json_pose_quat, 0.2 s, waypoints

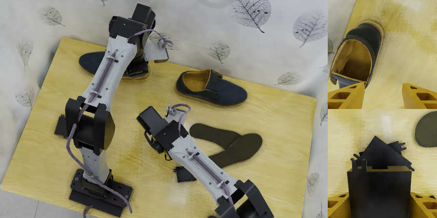R 212 64 88, 21 0 -98, 5 -100 1, 52. L 392 239 169, 9 7 -99, -82 -55 -12, 38. Camera 29 23 1051, 27 9 -96, 32 -95 0
{"right": {"position": [0.212, 0.064, 0.088], "rotation": [0.001, 0.994, 0.024, 0.106], "gripper": 0.052}, "left": {"position": [0.392, 0.239, 0.169], "rotation": [0.055, -0.881, 0.469, -0.024], "gripper": 0.038}}

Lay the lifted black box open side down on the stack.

{"right": {"gripper": 0.012}, "left": {"position": [0.396, 0.255, 0.153], "rotation": [0.080, -0.857, 0.509, 0.006]}}
